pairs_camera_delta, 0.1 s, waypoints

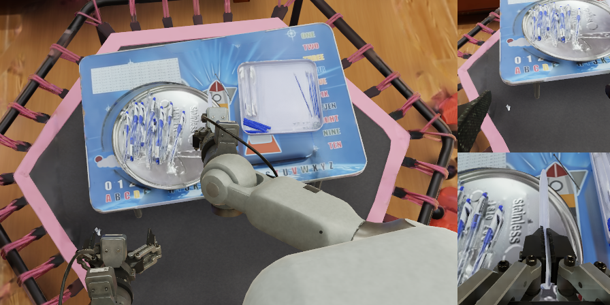R -38 -60 1359, -11 -34 93, 99 -1 11, 6. L -202 149 1178, -6 -46 88, 100 -7 3, 100. Camera 1262, 0 -42 -91

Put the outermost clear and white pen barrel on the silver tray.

R: position x=-28 y=+25 z=+6 rotation rx=-0.1 ry=-1.2 rz=+0.5 grip=-6
